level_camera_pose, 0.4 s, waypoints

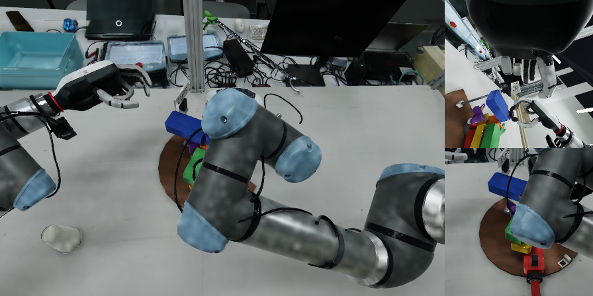R 5 578 414, -51 86 -7, -13 0 99, 65, tips -29 98 197, -28 176 197, -52 159 185, -19 106 114, -62 116 85. L -187 478 435, 89 -37 -27, -31 -7 -95, 59, tips -66 -93 182, -64 -171 185, -84 -159 173, -37 -102 119, -79 -117 77. Camera 844, 4 86 50, 100 -5 0
R501644353449586493487500599065t500500500i500500500m500500500r500500500l500500500 L453620359589463473469493405059t500500500i500500500m500500500r500500500l500500500

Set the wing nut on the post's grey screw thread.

R501645353450586509518500598018t500499500 L453620359589463473468493405060t500499500i500501500
